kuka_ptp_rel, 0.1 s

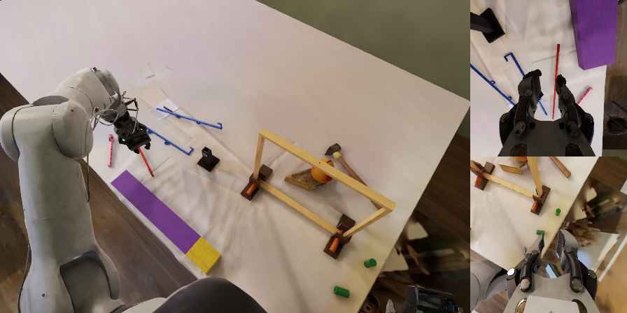R joints 105 -23 -92 -130 21 7 36, 414 -254 212, 61 36 -71, 50 -87 0, 26. L joints -54 -48 125 -65 71 -13 74, 318 577 116, 0 -35 -94, -96 25 -10, 25. Camera 177 17 868, 38 33 -86, 66 -75 0

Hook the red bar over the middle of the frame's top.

R: GRIP(25.9)
L: PTP_REL {A1 2.78, A2 0.44, A3 -1.35, A4 1.32, A5 -0.02, A6 0.06, A7 -0.06}
L: GRIP(25.6)
